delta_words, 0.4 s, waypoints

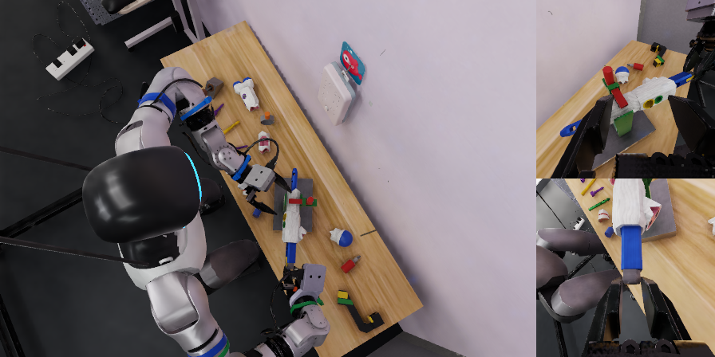R 55 963 42, -24 65 72, 92 39 -4, 19. L 31 904 199, 77 41 -49, -54 0 -84, 60. Camera 1067, 0 96 27, 100 0 0

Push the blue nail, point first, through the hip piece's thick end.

R up 3 away 12 tipaway 1 ccw 1 close 19 L right 0 open 1
